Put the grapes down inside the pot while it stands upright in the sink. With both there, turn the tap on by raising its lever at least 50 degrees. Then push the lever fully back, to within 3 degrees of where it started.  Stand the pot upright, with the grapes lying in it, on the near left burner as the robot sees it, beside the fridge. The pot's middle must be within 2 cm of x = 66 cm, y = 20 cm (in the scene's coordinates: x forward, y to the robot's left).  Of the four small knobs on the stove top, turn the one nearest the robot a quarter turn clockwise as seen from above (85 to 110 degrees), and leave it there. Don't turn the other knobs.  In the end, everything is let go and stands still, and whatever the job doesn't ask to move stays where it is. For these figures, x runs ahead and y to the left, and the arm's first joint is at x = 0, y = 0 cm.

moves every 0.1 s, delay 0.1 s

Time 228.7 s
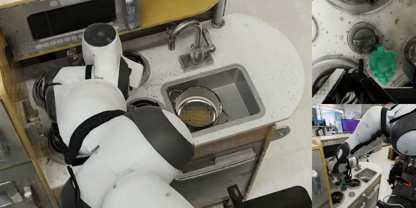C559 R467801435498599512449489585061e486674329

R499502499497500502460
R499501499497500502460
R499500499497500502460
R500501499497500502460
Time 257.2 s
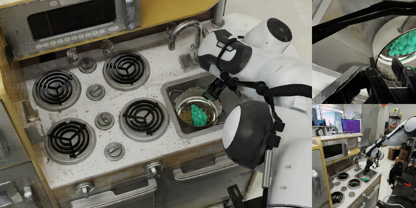C559 R533807447464593511447490416029e548680341

R501513506
R502511505
R502511504
R502511504
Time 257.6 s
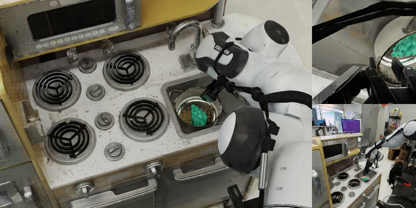C559 R532809448464592511448490415029e547684341

R503510503500500498470
R504508503500500498470
R505506503500500498473
R505505502500501499482
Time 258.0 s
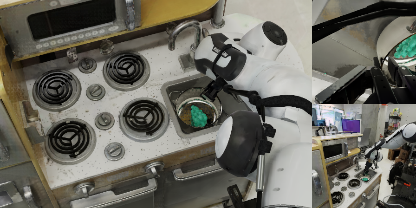C559 R532811448464592512448490415012e546686341

R504506500500500499492
R504505500500501499492
R504505500500501499492
R504505499
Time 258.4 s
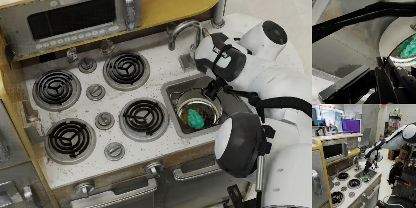C559 R532811449464593511449491415007e546687340

R504505499
R504505498
R503505498
R503505498
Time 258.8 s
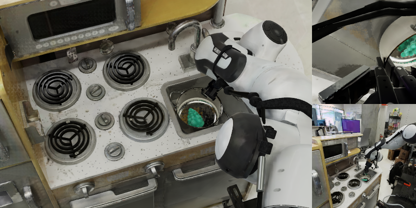C559 R532811449464593512448491415007e546688340

R503505498
R503505498
R503505498
R503505498
R503505498
R503505498
R503505498
R503505498
R503505497
R503505497
R503505497
R503505497
R503498497
R503492497
R503474497
R502457497
R501438497
